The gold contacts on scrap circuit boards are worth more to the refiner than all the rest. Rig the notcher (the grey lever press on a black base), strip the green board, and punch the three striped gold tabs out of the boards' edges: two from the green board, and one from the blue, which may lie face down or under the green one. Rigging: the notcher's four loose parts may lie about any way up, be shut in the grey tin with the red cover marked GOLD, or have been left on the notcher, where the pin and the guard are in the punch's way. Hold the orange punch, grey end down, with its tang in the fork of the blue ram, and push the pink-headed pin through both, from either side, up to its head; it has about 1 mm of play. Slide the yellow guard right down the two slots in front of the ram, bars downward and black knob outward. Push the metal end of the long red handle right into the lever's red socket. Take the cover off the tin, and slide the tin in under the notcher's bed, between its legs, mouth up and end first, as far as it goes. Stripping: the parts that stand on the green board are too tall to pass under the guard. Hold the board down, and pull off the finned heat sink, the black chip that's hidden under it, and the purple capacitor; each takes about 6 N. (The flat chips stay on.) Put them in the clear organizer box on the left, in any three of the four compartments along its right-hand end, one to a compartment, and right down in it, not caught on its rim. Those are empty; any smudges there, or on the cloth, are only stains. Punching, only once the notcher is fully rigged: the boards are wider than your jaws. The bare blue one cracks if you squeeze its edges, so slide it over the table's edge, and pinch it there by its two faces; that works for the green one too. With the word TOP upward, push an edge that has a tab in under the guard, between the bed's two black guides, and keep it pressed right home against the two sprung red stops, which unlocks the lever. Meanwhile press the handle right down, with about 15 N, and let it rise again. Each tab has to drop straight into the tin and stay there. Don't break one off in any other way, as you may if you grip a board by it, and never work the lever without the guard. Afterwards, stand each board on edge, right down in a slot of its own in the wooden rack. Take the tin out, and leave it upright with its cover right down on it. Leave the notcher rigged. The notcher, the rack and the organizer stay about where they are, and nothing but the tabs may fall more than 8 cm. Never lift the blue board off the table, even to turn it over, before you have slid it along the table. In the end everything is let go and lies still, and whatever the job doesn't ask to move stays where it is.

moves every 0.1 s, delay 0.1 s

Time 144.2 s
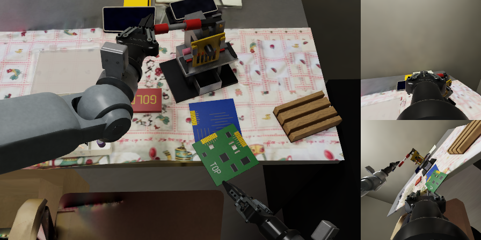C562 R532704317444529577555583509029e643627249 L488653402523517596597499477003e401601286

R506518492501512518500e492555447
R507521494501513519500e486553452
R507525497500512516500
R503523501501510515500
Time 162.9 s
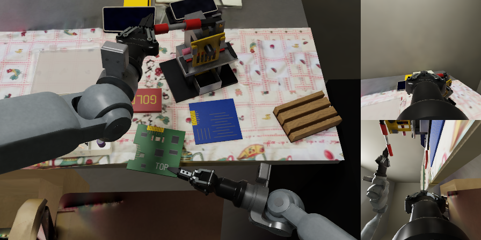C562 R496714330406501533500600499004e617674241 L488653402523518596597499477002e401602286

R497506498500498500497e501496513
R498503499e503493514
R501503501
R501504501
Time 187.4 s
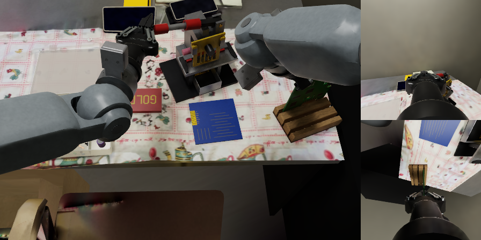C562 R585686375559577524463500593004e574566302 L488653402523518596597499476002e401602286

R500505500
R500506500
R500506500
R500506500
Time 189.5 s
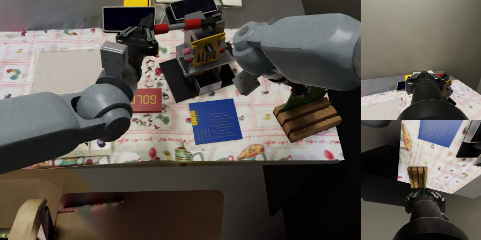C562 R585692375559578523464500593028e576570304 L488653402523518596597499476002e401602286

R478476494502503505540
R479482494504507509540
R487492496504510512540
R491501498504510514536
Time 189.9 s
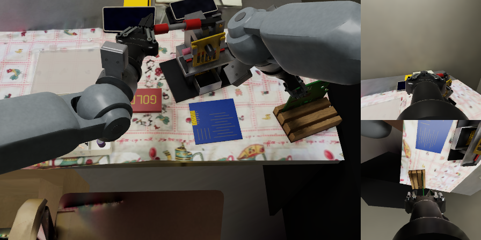C562 R577684373553582522471493595064e578565301 L488653402523518596597499476002e401602286

R495504500504510515524
R494505500504510515512
R490507500504511515500e518501494
R487510500504511515500e512500495
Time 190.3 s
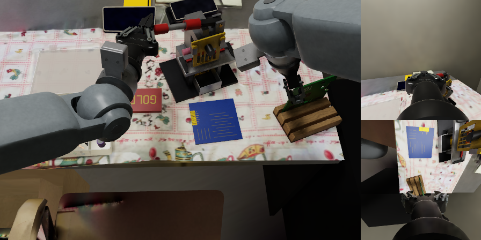C562 R575685373539590521486484598094e589566298 L488653402523518596597499476002e401602286

R484512503504510513500
R480516504503511514500
R473521505502510514500
R474521507502510512500e496511508
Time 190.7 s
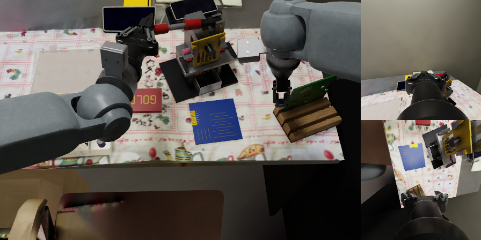C562 R566691374522595521506477597094e595570298 L488653402523518596597499476002e401602286

R479517505501507509500e487502507
R482513506503509507500
R479515506503513509500
R477516503503514510500e492505506
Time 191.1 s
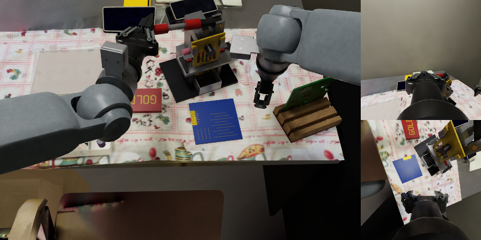C562 R555699377509597523526476593094e594575300 L488653402523518596597499476002e401602286

R482512505504515508500e489500505
R485509503503515507500
R485509501503516507500
R484510500503516507500e496504503
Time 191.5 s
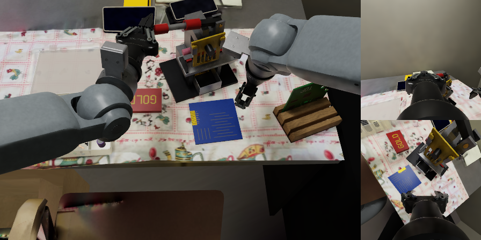C562 R548703380502596528551475582094e593577302 L488653402523518596597499476002e401602286

R483509500503515507500e494503504
R484509501503515507500
R485510501503515508500
R483510502503515509500e491503505
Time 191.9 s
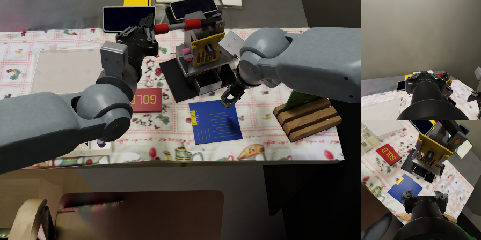C562 R541706382498594533572478566094e592580304 L488653402523518596597499476002e401602286

R484511502502515508500e486500505
R486509504503515506500
R486510505503515508500
R484511504502515508500
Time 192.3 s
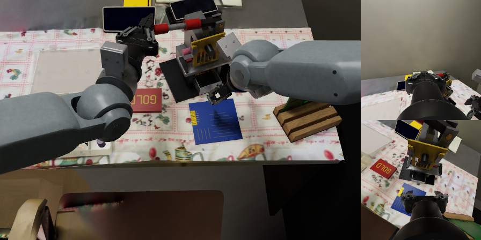C562 R535709384495592539588485545094e589583306 L488653402523518596597499476002e401602286

R485511504502516508500e495513506
R485509506503514508500
R486508505502512507500
R491506502501507504500
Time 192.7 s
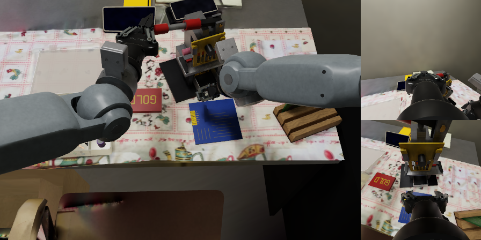C562 R530713387494590544597495524094e588588308 L488653402523518596597499476002e401602286

R492505502501505503500
R492505503501507504500
R493504501501505503500e504514501
R496504500e506513501
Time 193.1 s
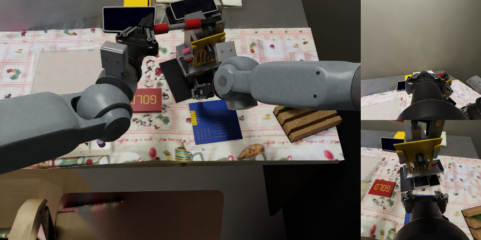C562 R528715388494589546599500515094e588591308 L488653402523518596597499476002e401602286

R498507499
R499508499500501500500
R499507501
R497507500500501501500
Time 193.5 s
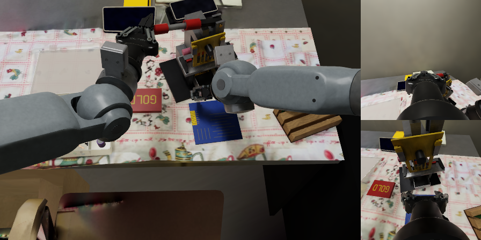C562 R527718388494588547599500512094e589596309 L488653402523518596597499476002e401602286

R497504500e504509500
R498502500e504507500
hold
hold
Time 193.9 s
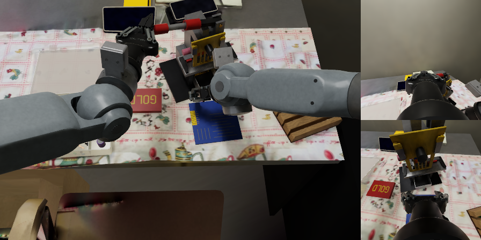C562 R526719388493588547599501511094e589598309 L488653402523518596597499476002e401602286

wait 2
R499504499499499499500
R499509498499498498500
R498509497
R499508495
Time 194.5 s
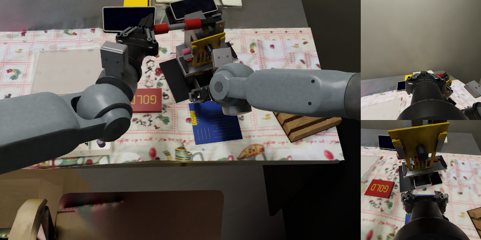C562 R526721388494589546599500513094e589599309 L488653402523518596597499476002e401602286

R499504493500501500500
R499502490499502500500
R499502486499503500500e507506498
R500502486499505500500e508508498
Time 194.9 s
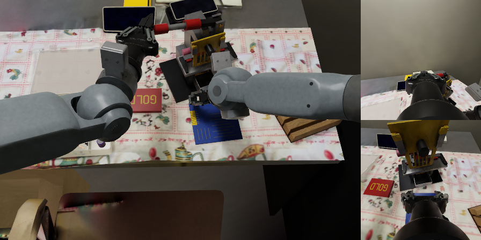C562 R527722386496588547599500510094e589600309 L488653402523518596597499476002e401602286

R500503485499505501500
R499503485499505501500
R501502486499505500500
R500503485499505500500
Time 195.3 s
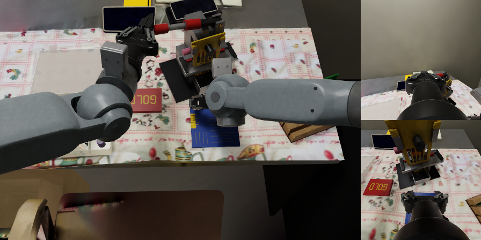C562 R527722382499588547600500502094e591602309 L488653402523518596597499476002e401602286

R501503485499505500500e507510498
R501503485499505500500e508513498
R500503486499506501500
R499502485499505500500
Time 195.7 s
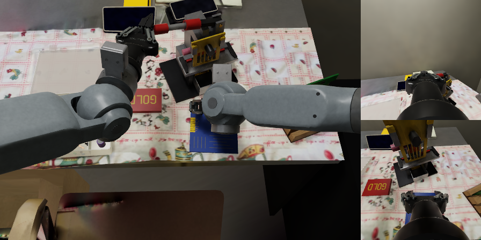C562 R528722378503588547600500493094e593605308 L488653402523518596597499476002e401602286

R500502485499505500500
R500502485499505500500e506512498
R500503485499505500500e507515498
R500503486499505501500
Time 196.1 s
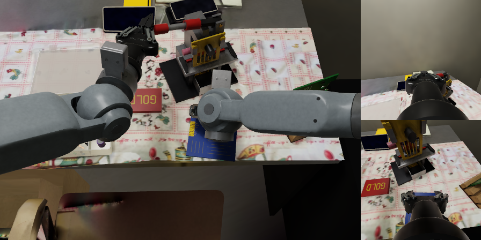C562 R529722374507588546599499485094e594607308 L488653402523518596597499476002e401602286

R500502486499505500500
R501502485499506500500
R499502485500505500500e504512498
R499503485499505500500e505515498
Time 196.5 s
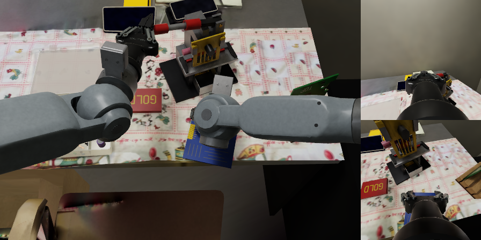C562 R530722369511588546597500477094e596609307 L488653402523518596597499476002e401602286

R500503485499505501500
R500502486499505500500
R500502490
R498502491499502500500e503509498
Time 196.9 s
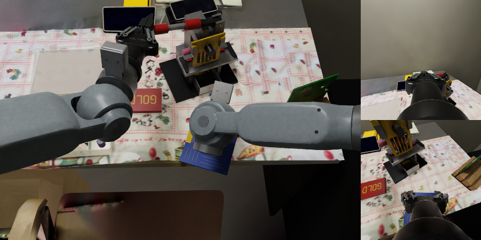C562 R531722366515588544595500469094e597613307 L488653402523518596597499476002e401602286

R499502489499503500500e503511498
R499503489499503501500
R500502490500503501500
R501502489499504500500
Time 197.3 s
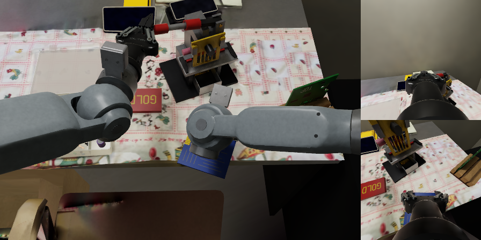C562 R531722363516588544594500465094e597616306 L488653402523518596597499476002e401602286

R501502489499504500500
R499502492
R498502494
R498502496
